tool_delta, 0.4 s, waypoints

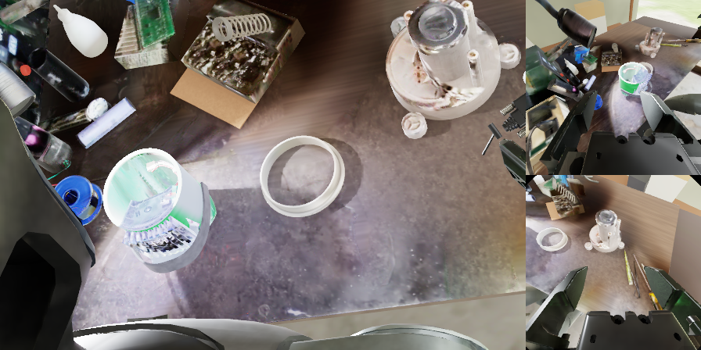R 41 568 263, -32 63 70, 89 -6 46, 82. L -433 521 199, 52 47 72, 78 9 -62, 63. Camera 705, -31 87 38, 94 34 0

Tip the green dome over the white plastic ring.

R510469513496500482500 L501548562459466530499
